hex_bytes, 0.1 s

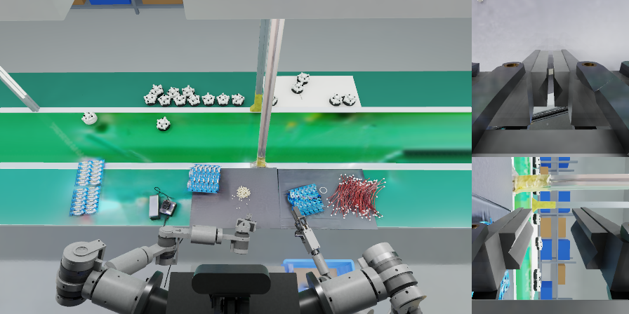R 275 1329 466, -34 0 94, -1 -100 0, 35. L 49 1442 445, 11 92 37, 96 -1 -27, 4. Camera 1463, -1 86 51, 100 1 0

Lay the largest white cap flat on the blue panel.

8008008008008008007E684D7C479C7EE7FC811FFF
